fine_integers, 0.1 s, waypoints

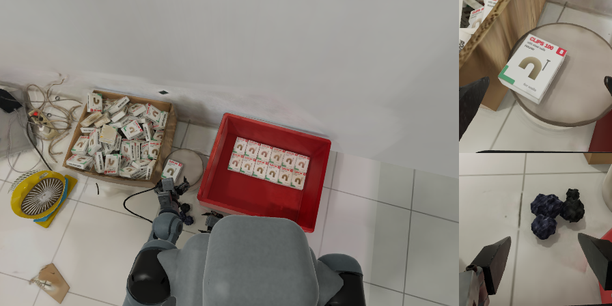R 159 175 120, 10 74 -66, 99 -13 0, 66. L 333 310 206, 73 16 -66, 22 -97 1, 101. Camera 60 45 1466, 31 2 -95, 7 -100 0
15916,17501,11991,-18483,-16178,-8278,6621,33262,31031,20636,-27746,-3239,-12540,10140

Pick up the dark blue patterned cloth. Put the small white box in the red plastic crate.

16154,18679,9537,-18628,-16189,-8209,6513,33360,31641,19706,-27778,-3376,-12193,10140
